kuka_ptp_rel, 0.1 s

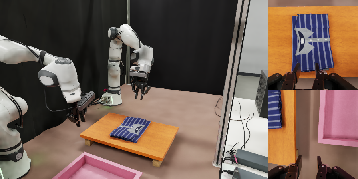R joints 4 -43 27 -158 33 120 8, 283 -305 257, 0 21 -98, -1 -98 -21, 35. L joints 34 7 -74 -121 -14 134 60, 439 111 276, -3 -35 -93, -100 2 2, 34. Camera 948 -1052 768, -40 86 -32, 91 42 0

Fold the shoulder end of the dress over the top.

R: GRIP(34.0)
L: PTP_REL {A1 -0.14, A2 -0.19, A3 0.21, A4 -0.08, A5 -0.43, A6 0.03, A7 0.24}
L: GRIP(33.9)
